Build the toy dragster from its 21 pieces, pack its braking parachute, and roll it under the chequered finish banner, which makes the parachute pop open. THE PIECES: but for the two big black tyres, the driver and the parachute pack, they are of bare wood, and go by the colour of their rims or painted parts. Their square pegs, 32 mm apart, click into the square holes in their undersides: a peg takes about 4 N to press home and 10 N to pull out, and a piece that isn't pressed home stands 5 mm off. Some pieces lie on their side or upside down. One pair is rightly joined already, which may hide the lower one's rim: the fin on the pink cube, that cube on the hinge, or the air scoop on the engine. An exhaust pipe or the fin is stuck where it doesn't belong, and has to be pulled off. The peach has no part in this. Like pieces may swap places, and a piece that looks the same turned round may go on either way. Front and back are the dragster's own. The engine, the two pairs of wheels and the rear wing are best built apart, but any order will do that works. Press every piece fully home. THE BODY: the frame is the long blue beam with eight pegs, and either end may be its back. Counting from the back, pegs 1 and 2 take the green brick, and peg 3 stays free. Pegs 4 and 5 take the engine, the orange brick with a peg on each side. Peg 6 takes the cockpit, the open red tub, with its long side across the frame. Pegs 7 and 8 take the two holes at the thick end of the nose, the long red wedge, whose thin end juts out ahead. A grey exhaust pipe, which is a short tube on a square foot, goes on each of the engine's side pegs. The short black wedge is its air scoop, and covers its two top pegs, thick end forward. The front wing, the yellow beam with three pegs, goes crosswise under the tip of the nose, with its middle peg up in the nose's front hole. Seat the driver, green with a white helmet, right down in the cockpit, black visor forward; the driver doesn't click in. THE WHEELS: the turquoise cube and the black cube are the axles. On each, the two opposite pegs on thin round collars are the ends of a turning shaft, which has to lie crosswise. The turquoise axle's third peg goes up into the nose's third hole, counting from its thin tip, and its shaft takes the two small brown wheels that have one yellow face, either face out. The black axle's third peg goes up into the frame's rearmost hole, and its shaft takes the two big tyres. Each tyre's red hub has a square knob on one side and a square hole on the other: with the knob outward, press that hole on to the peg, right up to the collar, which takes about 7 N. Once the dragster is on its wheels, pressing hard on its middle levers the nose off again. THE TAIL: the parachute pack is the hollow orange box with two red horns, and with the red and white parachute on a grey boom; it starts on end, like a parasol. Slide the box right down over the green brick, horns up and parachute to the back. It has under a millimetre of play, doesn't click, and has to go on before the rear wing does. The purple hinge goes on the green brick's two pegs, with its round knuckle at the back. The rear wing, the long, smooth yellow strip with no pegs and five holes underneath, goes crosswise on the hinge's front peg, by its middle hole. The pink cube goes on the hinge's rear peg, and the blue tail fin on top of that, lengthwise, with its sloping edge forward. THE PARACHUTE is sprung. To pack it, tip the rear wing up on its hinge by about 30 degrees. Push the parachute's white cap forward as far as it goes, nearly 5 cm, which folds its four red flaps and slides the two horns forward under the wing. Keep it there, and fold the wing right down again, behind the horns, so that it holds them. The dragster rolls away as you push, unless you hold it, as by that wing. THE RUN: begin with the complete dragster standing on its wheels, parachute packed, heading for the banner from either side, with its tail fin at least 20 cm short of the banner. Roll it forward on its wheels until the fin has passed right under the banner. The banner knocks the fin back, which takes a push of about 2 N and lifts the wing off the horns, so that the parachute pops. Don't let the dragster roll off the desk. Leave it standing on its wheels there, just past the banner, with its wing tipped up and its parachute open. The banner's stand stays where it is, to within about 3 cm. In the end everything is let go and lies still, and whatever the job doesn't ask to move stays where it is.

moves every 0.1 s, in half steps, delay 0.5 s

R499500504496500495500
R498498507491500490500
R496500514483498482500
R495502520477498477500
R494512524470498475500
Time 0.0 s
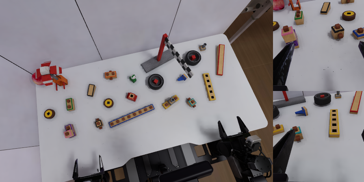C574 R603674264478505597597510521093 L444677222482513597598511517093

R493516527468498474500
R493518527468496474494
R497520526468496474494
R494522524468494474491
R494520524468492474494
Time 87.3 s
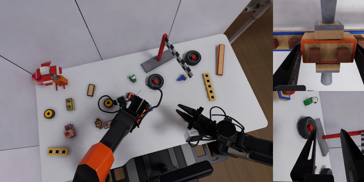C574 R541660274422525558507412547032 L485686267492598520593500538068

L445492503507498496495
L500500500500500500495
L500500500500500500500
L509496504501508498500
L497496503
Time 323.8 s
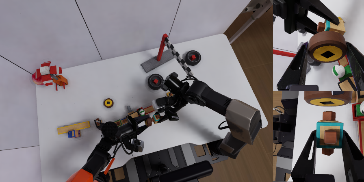C574 R520671262445570455469533589031 L512666261586529542504578438052

hold
hold
hold
L498504499505500503490
L497506497512500505490
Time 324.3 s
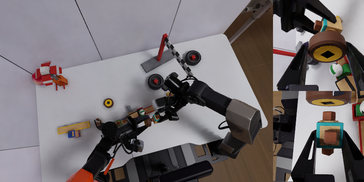C574 R520671262445570455469532589031 L511667261585530542504578437052

L495508497517502508490
L495506497521504509490
L500506500516502506490
L504504501509500504490
L506502500
L506498498
L504498499
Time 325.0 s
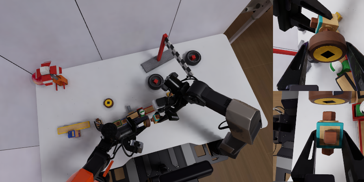C574 R520671262445570455469532589031 L510669260584530544500582443052

L504498499
L503498497
hold
hold
hold
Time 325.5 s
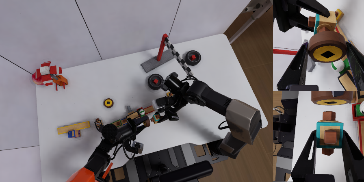C574 R520671262445570455469532589031 L510670261584530546498585448052

hold
L505496503
L511494503504502501490
L511496503
L509498504
L507498504
L507498504
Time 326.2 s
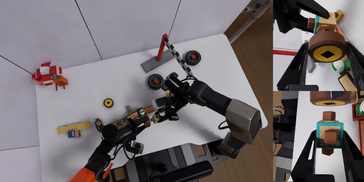C574 R520671262445570455469532589031 L511669260584530546498585448052

L507498504
L509498504
L509498504
L509498504
L509498504
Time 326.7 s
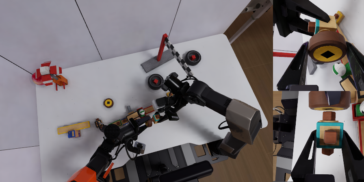C574 R520671262445570455469532589031 L513669261584530545496586450052

L507498502
L502498501
hold
hold
R498498499 L501498502503500497490
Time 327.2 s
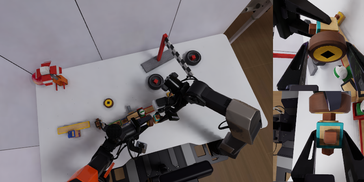C574 R520671262445571455469533589031 L514670261584530546496587450052

R495496495499498502490 L499500502508502498490
R494496493 L502500499506502500490
R492494494501498504490 L508502498
R492492492 L512502497502502499490
R489492491499496504490 L513502496
R489494491499496504490 L513504496499504498490
R492494492499496504490 L513504496
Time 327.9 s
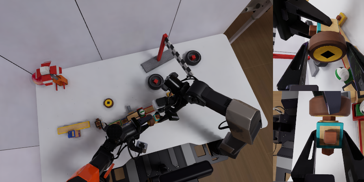C574 R520671262445570455469532589031 L515669262584528546497588452052

R490492493500496506490 L512502497497504503490
R488490493500496506490 L509500495495506505490
R486490494500496508490 L507496496501500504490
R486490494500496508490 L507498496506496500490
R488490493500496508490 L507500496507500494490
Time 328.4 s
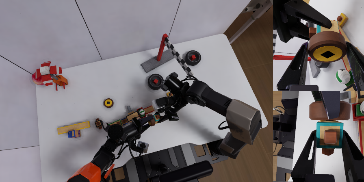C574 R520671261445571455469533589031 L516670262585527546497588453052

R487492491500496506490 L507502496504504491490
R487492491500496506490 L505502496498508494490
R486490494500496506490 L505498496496510499490
R486490494500498508490 L506496498498506501490
R486490494500498508490 L508496498502502501490
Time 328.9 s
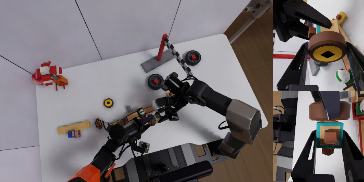C574 R520671262446571455469532589031 L516670262583529548496588453052

R488490493500496508490 L507498496
R488488493500496508490 L509496495
R488488493500496506490 L509496495
R488488493500496506490 L509496495
R488490493500496508490 L507496496
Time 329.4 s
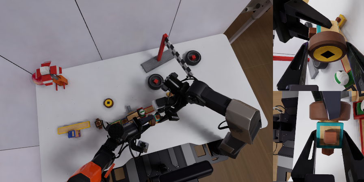C574 R520671262446571455469533589031 L516670262585528545497587452052

R486490494500496508490 L507498496
R486490494500496508490 L507498496
R486490494500496508490 L507496496
R488490493500496508490 L507496496
R486490494500496508490 L507496496
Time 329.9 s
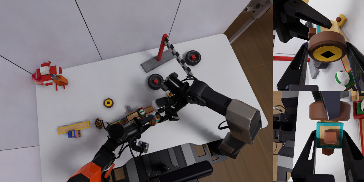C574 R520671261446571455469533589031 L516670262585528545497588452052

R486490494500496508490 L507498496
R486490494500496508490 L507496496
R486490494500496508490 L507496496
R496500499498500501490 L499498498502500499490
R505510505496502495490 L492500502501498502490
R505508505499502496516 L494500502
R503508503499502496516 L496500501
R503506503499502498514
R503504503
R502504501
R502502501
R502502501
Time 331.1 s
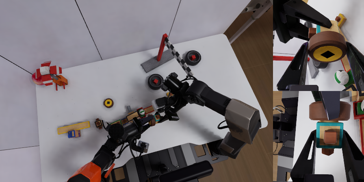C574 R520672262446571455469534589038 L516670262585529545496588452052

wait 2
R505492505
R511482509498498501500
R518470520
R523464525
R522468525
R516472520
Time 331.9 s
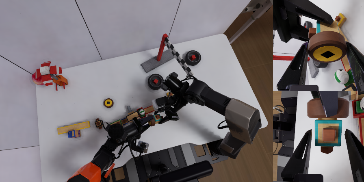C574 R520672262446571455470534589046 L516670262584529545496588452052

R508486512 L500498500491496496490
R502496506 L500498500484494494490
L500494500479492493490
L498494501476490494490
L494492502471486494490
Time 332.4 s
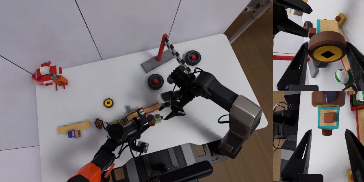C574 R526665266447571454470534589046 L516670262584529545496588452052

L491492505469484492490
L491492505470484490490
L491492505470484490490
L489494505469482492490
L488492508469482492490
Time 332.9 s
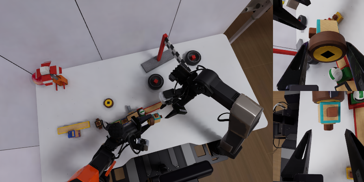C574 R526664267447571455470534589046 L515670263582533547504578438052

L488492508470482490490
L488492508470482490490
L487494506471482492490
L486492508473480491490
L484492509472480489490
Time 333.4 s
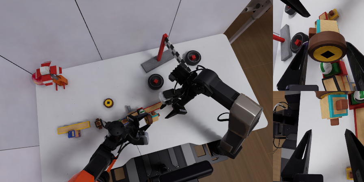C574 R526664267447571454470535589046 L512669263577541549520556420052

L484494509470480490490
L484494509470480490490
L484494509473480491490
L482496509473478491490
L482496509472478489490
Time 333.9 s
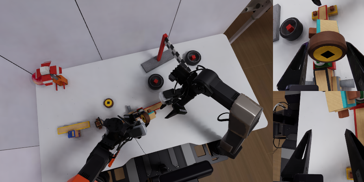C574 R526664267447571454470535589046 L509668265573548549539531413051

L482496511472478489490
L480496512473478491490
L480498512473478491490
L480498512473476491490
L480500512473476491490
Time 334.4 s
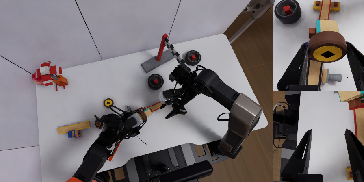C574 R526664267447571454470535589046 L504667267568555549556504417051

L480500512472476489490
L478500512474476489490
L478502512475474491490
L480502510475474491490
L480502510475476491490
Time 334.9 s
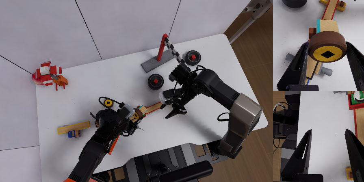C574 R526664267447571454470535589046 L499666269563561549571480433051

L478502512475474491490
L479502514475474491490
L478502512475474491490
L478502512475472491490
L478502512475472491490
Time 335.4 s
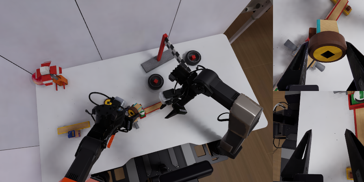C574 R526664267447571454470535589046 L494666271558566548581460457051

L478504512477474492490
L477506513477472492490
L478504512476472490490
L478504512476472490490
L478506512477472492490
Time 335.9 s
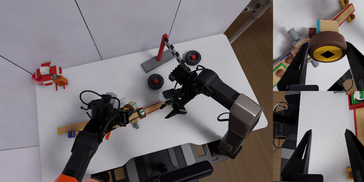C574 R526664267447571454470535589046 L489666273553572545583446487051

L478506510477472492490
L478506510477470492490
L478506512477470492490
L478508512477470492490
L478510512479470493490
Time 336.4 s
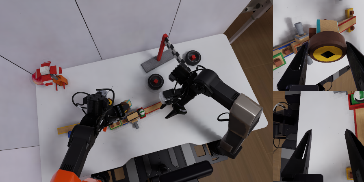C574 R526664267447571454470535589046 L484666276548576543578440519051

L478508510479470493490
L480508510479470493490
L480510512479468493490
L480510512479468493490
L480510510479470493490
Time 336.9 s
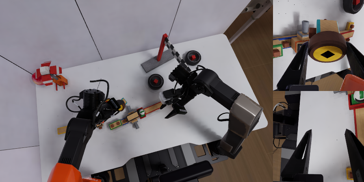C574 R526664267447571454470535589046 L478667278543581540564442550051

L480510510479470493490
L482512509479468493490
L482514509482468495490
L482514509482468495490
R482500501501506502500 L484514509480468495490
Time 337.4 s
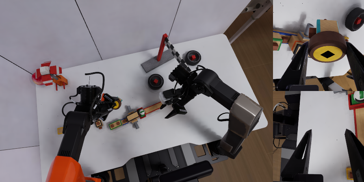C574 R526664267447571454470535589046 L473669280538585536543449575051

R463500502501510502500 L484514509480468495490
R442504502501512502508 L486514508482470495490
R430508503501514502508 L486512508484472496490
R438512503501510502505 L489510505489480497490
R439518505499508502514 L491510505489482499490
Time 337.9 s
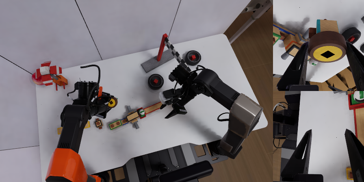C574 R526664267446571455471535589046 L469671282533589532516461591051

R432522511497512503513 L491512505489478497490
R430526511497514503507 L493512504489478497490
R433532512495514504514 L490514503487478497490
R432534515495514505514 L491514505487478497490
R436538518495512504508 L491512505489478499490
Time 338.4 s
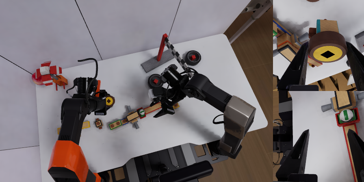C574 R513665269439569461481535592056 L465673284529592528493473596051

R439542521493512504514 L493514504489478499490
R440544529493514504513 L493514504487476497490
R444542528493512504508 L493514504487478497490
R450544535493512504500 L493514504489478499490
R454542542491512507500 L494514502489478499490
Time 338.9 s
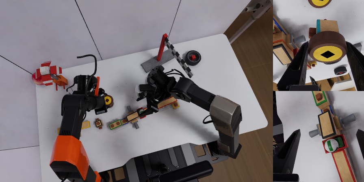C574 R497670274431565468492538592079 L463675285526594524473483595051

R462540542491512505500 L494512502489482499490
R474532534494510502500 L496510501491488498490
R481524530495506504500 L497510503494488500490
R485516527497506503500 L498510501494488500490
R487516528497506503500 L498508501494490500490
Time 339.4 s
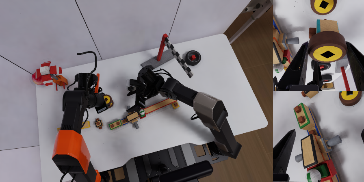C574 R484677282424559472501543590092 L461678286523595521454492589051

R490514524497506503500 L500508500496492499490
R491512519 L500508500496492499490
R494510514496504501500 L499508498496494499490
R491508513 L500508500496494501490
R494508514 L498508501496494501490
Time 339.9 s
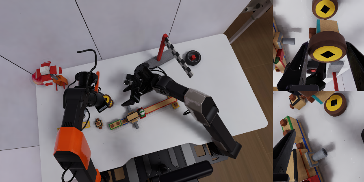C574 R479683289421556475505547588092 L460679286521596518444497583051

R494508514499504502500 L500506500496496499490
R496508509 L502504499
R499506502 L502504499
L500504500
L502504499
